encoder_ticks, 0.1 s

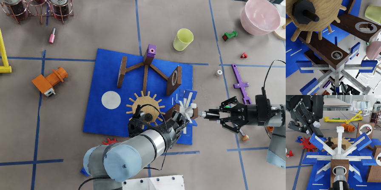R joints 26 -88 90 14 106 11, 323 -226 133, 15 86 -48, 99 -16 1, 29. L joints -7 -122 -95 -155 -72 -139, 289 -93 180, 39 -77 -50, 69 -12 71, 6. Camera 152 199 850, 32 -22 -92, -8 -98 20
2340,1052,3067,2208,3249,2168,29,1972,657,970,286,1224,463,6

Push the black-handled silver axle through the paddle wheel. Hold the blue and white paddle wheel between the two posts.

2340,1052,3067,2208,3249,2168,0,1972,659,970,280,1224,462,26
